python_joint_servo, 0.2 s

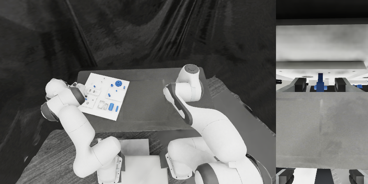R joints 1 -39 0 -158 1 120 46, 334 -243 316, 2 1 -100, -1 -100 -1, 78. L joints 31 53 3 -88 -31 91 24, 495 460 32, -29 -76 -58, 94 -35 0, 39. Camera -95 38 1197, 47 -3 -88, -7 -100 -1
right.servo_j([0.013, -0.674, 0.003, -2.751, 0.017, 2.093, 0.802])
right.gripper.move(0.078)
left.servo_j([0.547, 0.930, 0.056, -1.527, -0.534, 1.586, 0.424])
left.gripper.move(0.039)

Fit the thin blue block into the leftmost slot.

left.gripper.move(0.040)
